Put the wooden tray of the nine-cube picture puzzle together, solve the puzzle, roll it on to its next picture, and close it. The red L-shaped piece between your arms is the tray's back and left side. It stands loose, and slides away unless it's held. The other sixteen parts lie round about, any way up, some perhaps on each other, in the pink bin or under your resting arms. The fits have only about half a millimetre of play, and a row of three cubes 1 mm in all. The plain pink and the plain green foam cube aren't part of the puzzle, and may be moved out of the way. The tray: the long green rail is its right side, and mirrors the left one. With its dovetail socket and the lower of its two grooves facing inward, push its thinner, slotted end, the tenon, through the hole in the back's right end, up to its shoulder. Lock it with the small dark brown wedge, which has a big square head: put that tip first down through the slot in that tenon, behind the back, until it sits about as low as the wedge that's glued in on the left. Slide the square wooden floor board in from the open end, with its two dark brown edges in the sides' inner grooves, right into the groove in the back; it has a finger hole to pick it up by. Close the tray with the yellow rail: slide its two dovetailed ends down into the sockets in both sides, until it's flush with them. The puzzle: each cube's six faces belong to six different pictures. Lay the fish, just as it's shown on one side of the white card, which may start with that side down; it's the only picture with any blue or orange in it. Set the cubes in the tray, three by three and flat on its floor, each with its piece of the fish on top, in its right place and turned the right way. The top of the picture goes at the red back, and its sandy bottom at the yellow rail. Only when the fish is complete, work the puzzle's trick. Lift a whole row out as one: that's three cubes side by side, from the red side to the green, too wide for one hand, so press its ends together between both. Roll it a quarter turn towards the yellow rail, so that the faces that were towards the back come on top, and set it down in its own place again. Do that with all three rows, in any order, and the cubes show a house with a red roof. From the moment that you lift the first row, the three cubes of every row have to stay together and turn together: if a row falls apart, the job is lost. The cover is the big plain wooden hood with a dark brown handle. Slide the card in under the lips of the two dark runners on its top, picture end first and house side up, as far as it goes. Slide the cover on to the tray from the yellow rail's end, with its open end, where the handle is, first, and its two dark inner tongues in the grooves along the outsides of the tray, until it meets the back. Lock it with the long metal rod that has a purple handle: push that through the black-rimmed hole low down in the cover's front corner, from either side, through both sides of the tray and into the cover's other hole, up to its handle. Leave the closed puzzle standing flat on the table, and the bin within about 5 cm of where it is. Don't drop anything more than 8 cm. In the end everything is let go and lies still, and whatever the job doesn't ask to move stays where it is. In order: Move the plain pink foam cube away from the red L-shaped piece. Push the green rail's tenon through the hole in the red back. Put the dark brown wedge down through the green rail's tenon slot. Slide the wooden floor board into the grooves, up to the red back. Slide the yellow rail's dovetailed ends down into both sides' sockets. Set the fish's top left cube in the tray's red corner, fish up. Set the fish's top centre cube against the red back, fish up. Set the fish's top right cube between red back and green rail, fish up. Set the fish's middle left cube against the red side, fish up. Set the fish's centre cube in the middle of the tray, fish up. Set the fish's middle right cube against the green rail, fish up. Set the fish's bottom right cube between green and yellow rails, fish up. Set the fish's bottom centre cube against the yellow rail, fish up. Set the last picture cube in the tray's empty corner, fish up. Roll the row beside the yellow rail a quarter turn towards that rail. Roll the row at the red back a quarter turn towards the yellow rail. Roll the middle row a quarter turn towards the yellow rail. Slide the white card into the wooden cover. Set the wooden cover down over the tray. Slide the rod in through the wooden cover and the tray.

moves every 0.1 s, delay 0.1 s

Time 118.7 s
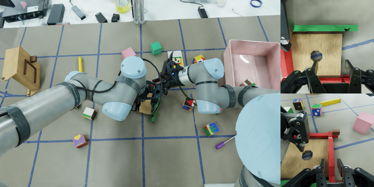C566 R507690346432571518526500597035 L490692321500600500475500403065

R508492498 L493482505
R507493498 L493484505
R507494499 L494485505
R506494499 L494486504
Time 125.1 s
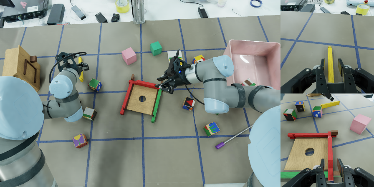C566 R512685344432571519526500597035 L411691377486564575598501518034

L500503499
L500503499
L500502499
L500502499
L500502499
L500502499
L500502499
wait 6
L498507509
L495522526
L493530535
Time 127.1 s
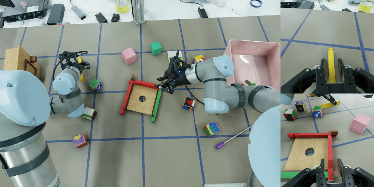C566 R512685344432571519526500597035 L409698385486564575598501518034

L499502504
L500501502
hold
hold
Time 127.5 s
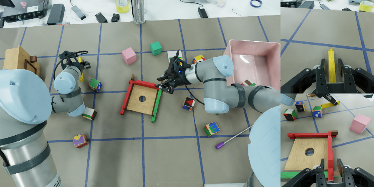C566 R512685344432571519526500597035 L409699385486564575598501518034

hold
L500499501500500499466
L500499501500500499466
L500500501500500499466
hold
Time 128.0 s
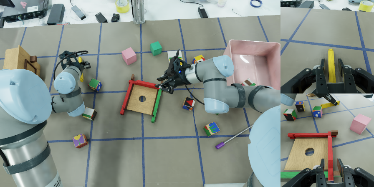C566 R512685344432571519526500597035 L409699385486565575598500518018

L499499501500500500478
L499499500500500500486
L500499500500500500486
L500499500500500500486
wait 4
L500488500
L500476500
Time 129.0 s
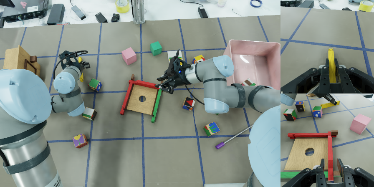C566 R512685344432571519526500597035 L409699386486565575598500518014

L500466500
L500460500
L500468500
L500478500
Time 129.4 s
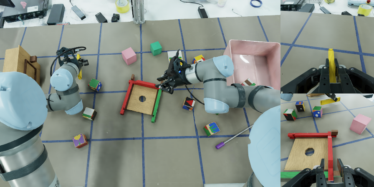C566 R512685344432571519526500597035 L409690386486565575598500518014

L500487500
L500494499
L500498499
hold
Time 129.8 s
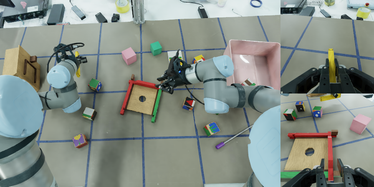C566 R512685344432571519526500597035 L409687386486565575598500518014

hold
L500502500
hold
hold
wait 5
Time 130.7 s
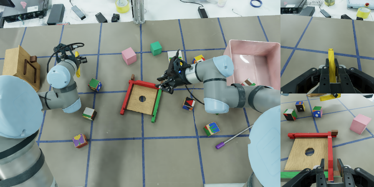C566 R512685344432571519526500597035 L409688386486565575598500518014

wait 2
R490490511505498502500
R465464535517493507500
R431430559532486514500
R436434554529487513500
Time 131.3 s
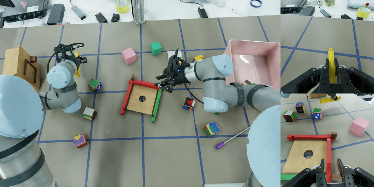C566 R508680349429567522523493597035 L409688386486565575598500518014

R414411556538481517500
R434432538529485513500
R425422531533482515500
R434432520529484513500
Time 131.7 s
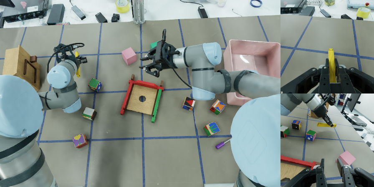C566 R490661362418550528512468594035 L409688386486565575598500518014

R450448513522487510500
R467466506514491506500
R481481503508495503500
R491491501504498502500
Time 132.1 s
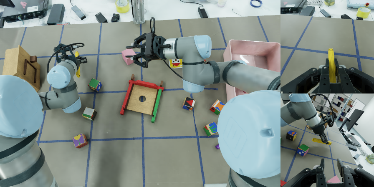C566 R478649365412539527506453588035 L409688386486565575598500518014

R496496501
R498498500
hold
hold
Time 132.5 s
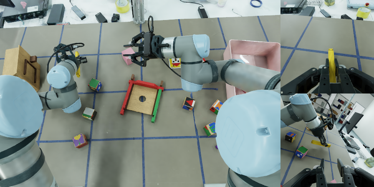C566 R477648365411537527506451587035 L409688386486565575598500518014

hold
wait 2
L501500500499500499490
L505499502498500496490
L510498505495500492490
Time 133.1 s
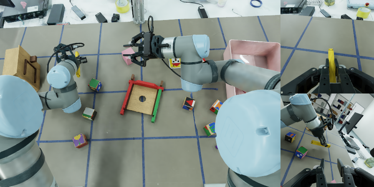C566 R477648365411537527506451587035 L409688386487565575598500518014

L517495508493499486490
L524492509489499480490
L531487508486498475490
L536481505483497470490
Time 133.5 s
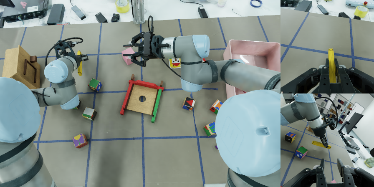C566 R477648365411537527506451587035 L414687387495571570598489519014

L541475500481496467490
L544468495479494465490
L546461489477492465490
L546455484476491465490
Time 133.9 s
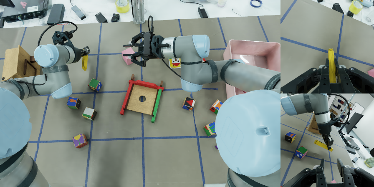C566 R477648365411537527506451587035 L425680387516581556589463527014

L544451480476490467490
L541449478477490469490
L536451478479491473490
L530457481483492478490
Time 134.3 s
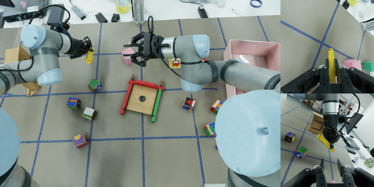C566 R477648365411537527506451587035 L434670383533584543576450541014

L522467485487494484490
L514478490492496489490
L508486495495498494490
L503493498498499497490
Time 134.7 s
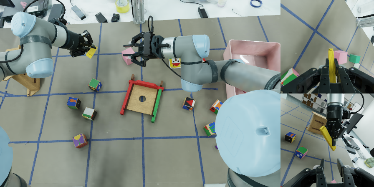C566 R477648365411537527506451587035 L439662379542584536567445550014

L501496499
L500498500
hold
hold
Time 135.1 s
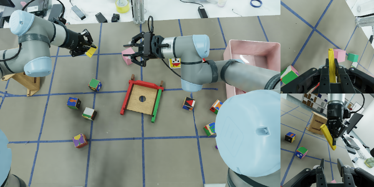C566 R477648365411537527506451587035 L440661379542583535566445550014

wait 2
L505502499498499497490
L517507496494498489490
L535513492488497479490
L552517487481495467490
L565516484475492457490
L571511483470490450490
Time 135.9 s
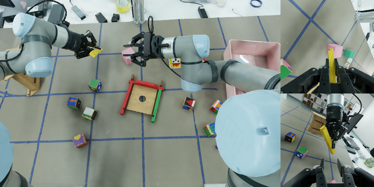C566 R477648365411537527506451587035 L449664377557577528553439558014

L569504485466489447490
L560497488465488448490
L547492493468489454490
L533491497475491464490
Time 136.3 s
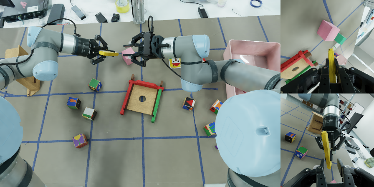C566 R477648365411537527506451587035 L465665373584552517520442579014

L520493499483494476490
L511496500490497486490
L505499500494499493490
L502500500497500497490
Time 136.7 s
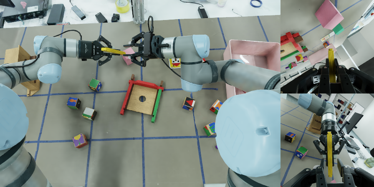C566 R477648365411537527506451587035 L470663372592537515506451587014

hold
hold
hold
hold
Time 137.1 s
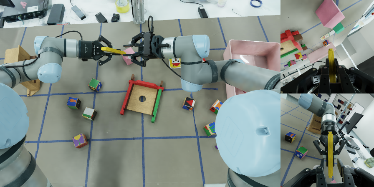C566 R477648365411537527506451587035 L470663372592537514506452587014

hold
R490504504
R471512510500499501500
R461516512
R465515510
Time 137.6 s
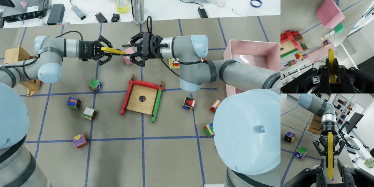C566 R472650367411537527506451587035 L470663373592537514506452587014

R475511507
R485507504
R492503502
R496502501
